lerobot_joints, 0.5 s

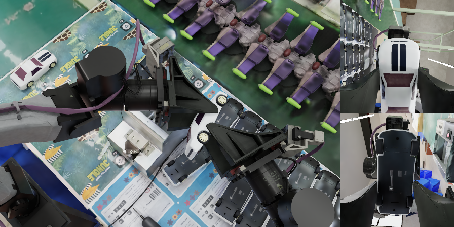R joints 33 107 59 53 -39 97, 337 68 243, 30 95 6, -5 8 -100, 52. L joints -15 78 41 29 29 -87, 359 100 243, 71 -69 -13, 11 -7 99, 52. Camera 150 -3 758, 29 27 -92, 68 -74 0
{"right_j1.pos": 32.8, "right_j2.pos": 107.4, "right_j3.pos": 58.8, "right_j4.pos": 53.4, "right_j5.pos": -39.5, "right_j6.pos": 97.1, "right_grip.pos": 60, "left_j1.pos": -14.7, "left_j2.pos": 78.4, "left_j3.pos": 41.1, "left_j4.pos": 29.0, "left_j5.pos": 29.2, "left_j6.pos": -87.1, "left_grip.pos": 60}

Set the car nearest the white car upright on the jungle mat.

{"right_j1.pos": 32.8, "right_j2.pos": 107.6, "right_j3.pos": 58.6, "right_j4.pos": 54.5, "right_j5.pos": -39.4, "right_j6.pos": 97.6, "right_grip.pos": 85, "left_j1.pos": -14.7, "left_j2.pos": 78.4, "left_j3.pos": 41.1, "left_j4.pos": 29.0, "left_j5.pos": 29.2, "left_j6.pos": -87.1, "left_grip.pos": 42}
